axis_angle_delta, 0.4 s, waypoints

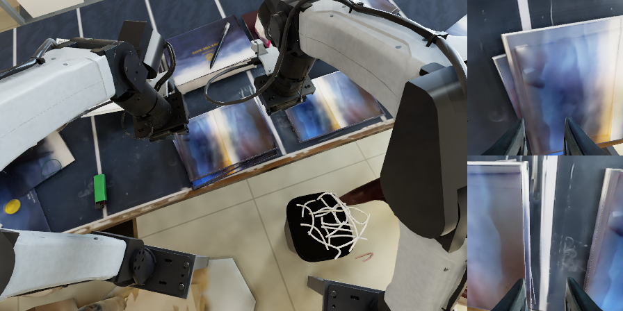R 365 8 67, 1 16 -99, 53 -84 -13, 29. L 276 205 75, 11 -12 -99, 39 -91 16, 29. Camera 58 1 562, 34 15 -93, 17 -98 -9

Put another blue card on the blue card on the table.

right position: -1.0 2.9 -0.5; rotation: -0.55 -0.70 -0.46 4.0; gripper: 3.0
left position: -2.1 0.3 -3.0; rotation: -0.26 0.13 0.96 7.3; gripper: 2.9
